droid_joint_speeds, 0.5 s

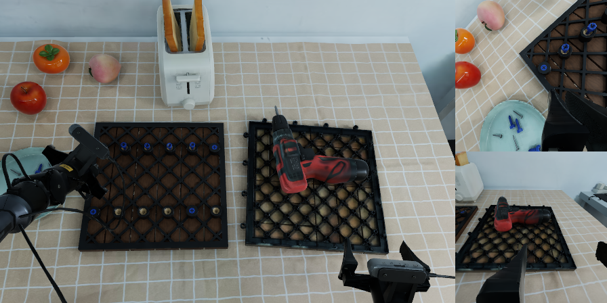R joints -3 0 1 -15 26 11, 168 -331 135, 91 -15 -38, -14 -99 6, 100. L joints -7 97 -47 -18 7 51, 394 234 74, 60 -10 -80, -58 -74 -34, 18. Camera -3 13 863, 47 -9 -88, -7 -100 7

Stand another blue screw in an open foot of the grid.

[0.00, 0.00, 0.00, 0.00, 0.00, 0.00, 0.00, 0.09, 0.04, -0.31, 0.67, 0.84, 0.57, 0.81]
